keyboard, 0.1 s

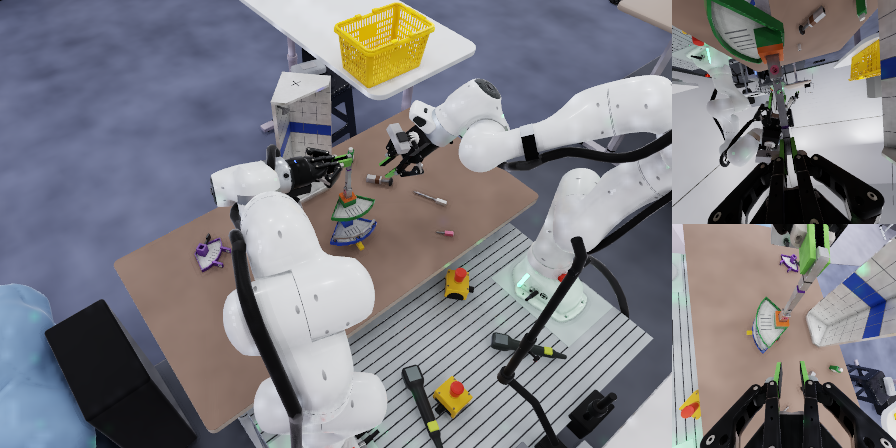R 140 931 945, -62 79 5, -40 -37 84, 33. L 21 853 894, 86 17 47, -48 -3 88, 12. Camera 1171, 0 78 63, 100 0 0

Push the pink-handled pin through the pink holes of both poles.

R> d13 s3 k2 e2 l2 L> x12
